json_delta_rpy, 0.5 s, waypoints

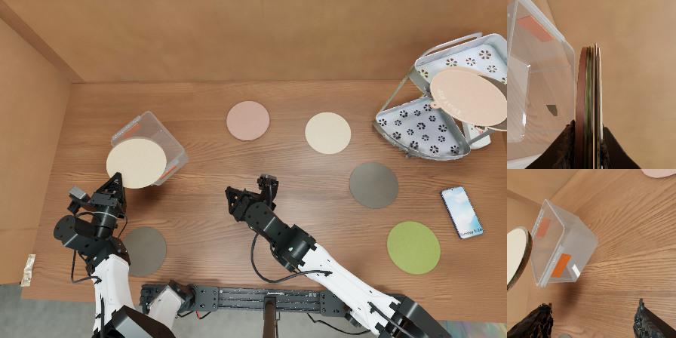R 295 85 188, 63 61 -49, 2 -64 -77, 51. L 326 417 214, 97 -4 -22, 21 -26 94, 15. Camera 152 -10 945, 27 7 -96, 3 -100 -6

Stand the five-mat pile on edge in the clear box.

{"right": {"position": {"x": 0.1, "y": 0.1, "z": -0.6}, "rotation": {"roll": 0.6, "pitch": -0.5, "yaw": 0.0}, "grip": 0.55}, "left": {"position": {"x": 40.9, "y": -15.7, "z": 57.4}, "rotation": {"roll": 27.8, "pitch": 0.7, "yaw": 9.5}, "grip": 0.00}}
